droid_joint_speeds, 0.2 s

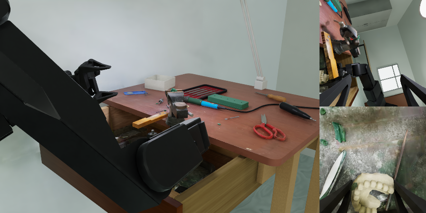R joints -36 21 34 -58 -14 68 46, 468 -146 -129, 6 36 -93, 100 -9 3, 65. L joints 9 -2 -1 102 93 8 -55, 447 65 127, 54 -83 13, -22 1 97, 84. Camera -75 -667 352, 67 67 -33, 71 -71 0

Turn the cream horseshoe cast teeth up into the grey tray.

[0.00, 0.00, 0.01, 0.01, 0.02, -0.01, -0.03, 0.76, 0.00, -0.01, -0.01, 0.00, 0.01, 0.00, 0.01, 0.15]
